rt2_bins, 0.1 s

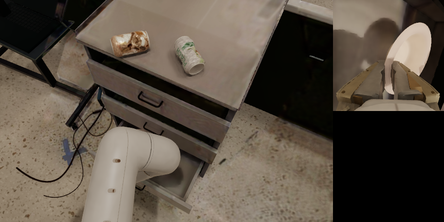R 585 104 194, 65 13 -75, 73 14 67, 2. Camera 279 -222 1330, 45 23 -86, 45 -89 0

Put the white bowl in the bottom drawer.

0 131 128 125 128 128 128 254
